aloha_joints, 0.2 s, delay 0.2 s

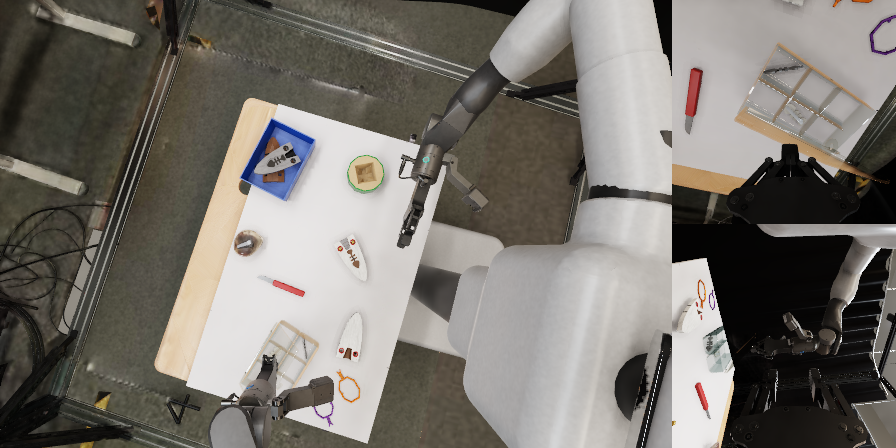R joints 60 74 -124 -106 -64 -18 -64, 196 -102 243, 10 99 11, 2 -12 99, 35. L joints -103 48 128 -97 10 -27 -58, 398 244 154, 1 0 -100, -25 97 0, 0. Camera 325 -62 927, 2 -6 -100, -97 -25 -1
[-1.801, 0.843, 2.240, -1.694, 0.175, -0.464, -1.012, 0.00, 1.040, 1.292, -2.157, -1.855, -1.112, -0.307, -1.125, 0.49]

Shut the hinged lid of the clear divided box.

[-1.719, 0.934, 2.255, -1.777, 0.288, -0.403, -0.964, 0.00, 1.040, 1.292, -2.157, -1.855, -1.112, -0.307, -1.125, 0.50]
